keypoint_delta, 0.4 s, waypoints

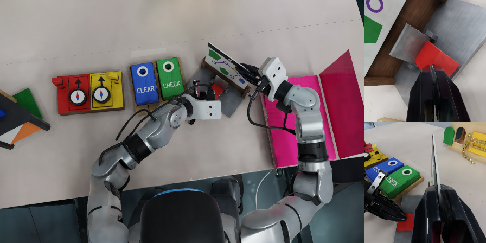R 138 773 309, -76 26 59, 61 1 79, 3. L 77 889 279, 63 58 51, 9 59 -80, 0. Camera 921, 0 97 23, 100 0 0

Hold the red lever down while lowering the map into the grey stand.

R502513501501501500495501493 L500511495495510490496512491
